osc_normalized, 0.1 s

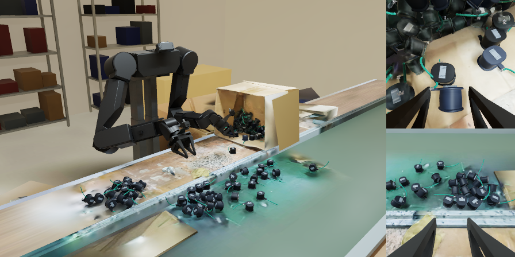R 466 -165 126, 85 0 -53, 0 -100 1, 41. L 267 321 36, 32 65 -69, 90 -44 0, 51. Camera 1408 -997 700, -70 63 -34, 67 74 0

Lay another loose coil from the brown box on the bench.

[0.000, 0.000, 0.000, 0.000, 0.000, 0.000, 0.16, 0.000, 0.000, 0.000, -0.002, -0.001, 0.005, 0.77]
